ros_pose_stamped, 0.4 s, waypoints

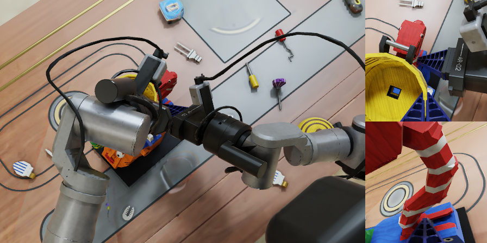R 510 -53 106, 91 22 -34, 4 -88 -47, 0. L 471 -6 243, 22 -47 -86, -91 -42 -1, 4. Camera 142 183 1201, 26 -21 -94, -63 -78 0
right_pose: {position: {x: 0.5104, y: -0.0530, z: 0.1061}, orientation: {x: -0.810, y: 0.114, z: -0.535, w: 0.213}}
right_gripper: {position: 0.0000}
left_pose: {position: {x: 0.4707, y: -0.0065, z: 0.2425}, orientation: {x: 0.811, y: -0.521, z: 0.227, w: 0.143}}
left_gripper: {position: 0.0042}

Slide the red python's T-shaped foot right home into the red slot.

right_pose: {position: {x: 0.5106, y: -0.0508, z: 0.1061}, orientation: {x: -0.811, y: 0.115, z: -0.532, w: 0.213}}
left_pose: {position: {x: 0.4703, y: -0.0071, z: 0.2416}, orientation: {x: 0.810, y: -0.521, z: 0.227, w: 0.143}}
left_gripper: {position: 0.0000}
